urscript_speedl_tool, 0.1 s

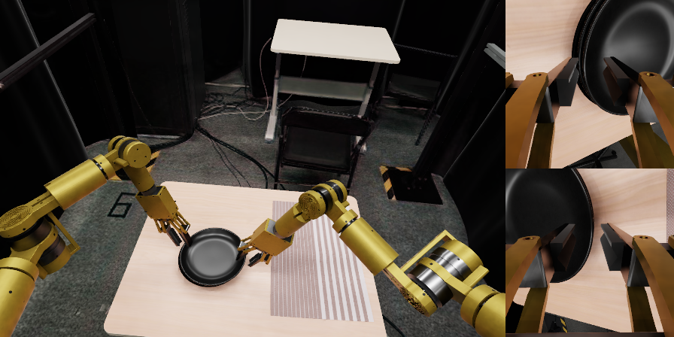R 11 870 533, -37 91 18, 89 41 -22, 29. L -192 869 592, 32 94 -9, 91 -34 -23, 29. Camera 942, 3 68 74, 100 -4 0

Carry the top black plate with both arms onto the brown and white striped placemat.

speedl(in_tool([-0.026, -0.005, 0.016, 0.01, -0.02, 0.01]), a=5) # right
rq_move(171) # right
speedl(in_tool([0.003, -0.008, 0.011, 0.00, 0.00, 0.00]), a=5) # left
rq_move(171) # left
